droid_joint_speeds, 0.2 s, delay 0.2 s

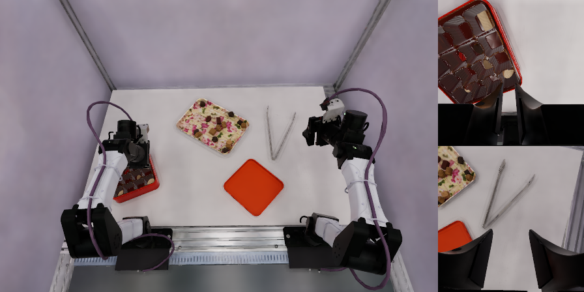R joints -13 63 52 -23 -23 -14, 330 -314 219, 83 23 -51, 26 -97 0, 61. L joints 2 70 53 -50 1 2, 248 311 127, 39 -1 -92, -1 -100 1, 21. Camera -158 17 966, 50 1 -87, -1 -100 -2

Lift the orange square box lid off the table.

[0.00, 0.00, 0.00, 0.00, 0.00, 0.00, 0.38, -1.03, 0.34, 0.17, 0.24, -0.19, -0.44, 0.77]
